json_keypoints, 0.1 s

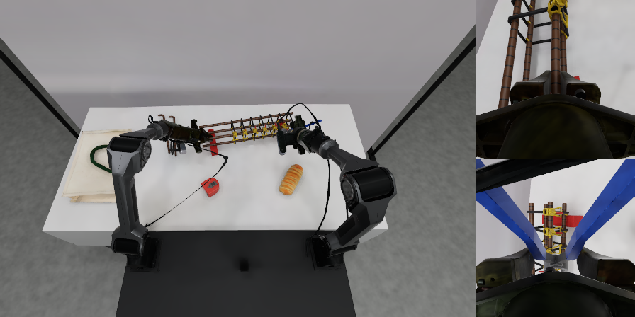R 423 -233 210, 68 2 -74, -73 -16 -67, 51. L 468 116 110, 32 -66 -68, -95 -19 -26, 12. Camera -161 3 1003, 51 -1 -86, -1 -100 1
{"right": {"points": [342.2, -235.7, 298.9, 449.0, -227.0, 234.2, 397.3, -238.4, 186.6]}, "left": {"points": [429.4, 195.3, 190.8, 452.4, 112.7, 105.4, 482.7, 118.7, 113.7]}}

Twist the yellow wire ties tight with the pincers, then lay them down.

{"right": {"points": [343.2, -250.0, 304.4, 452.8, -243.5, 245.5, 408.6, -262.6, 199.1]}, "left": {"points": [429.4, 195.2, 190.9, 458.1, 113.8, 106.9, 477.0, 117.6, 112.1]}}
